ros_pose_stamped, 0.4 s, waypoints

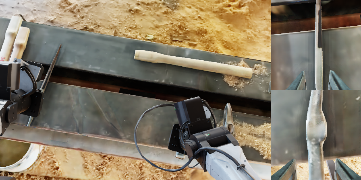R 223 -175 54, 29 -4 -96, -10 -99 1, 47. L 278 257 50, 50 -5 -86, -9 -100 0, 29. Camera 0 2 862, 39 -2 -92, 14 -99 9
right_pose: {position: {x: 0.2230, y: -0.1751, z: 0.0544}, orientation: {x: 0.988, y: -0.050, z: 0.147, w: 0.012}}
right_gripper: {position: 0.0468}
left_pose: {position: {x: 0.2783, y: 0.2571, z: 0.0505}, orientation: {x: 0.964, y: -0.043, z: 0.262, w: 0.014}}
left_gripper: {position: 0.0292}

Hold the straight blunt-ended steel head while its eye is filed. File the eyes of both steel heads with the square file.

right_pose: {position: {x: 0.2252, y: -0.1753, z: 0.0183}, orientation: {x: 0.987, y: -0.050, z: 0.150, w: 0.010}}
right_gripper: {position: 0.0457}
left_pose: {position: {x: 0.2783, y: 0.2542, z: 0.0159}, orientation: {x: 0.963, y: -0.048, z: 0.264, w: 0.015}}
left_gripper: {position: 0.0285}
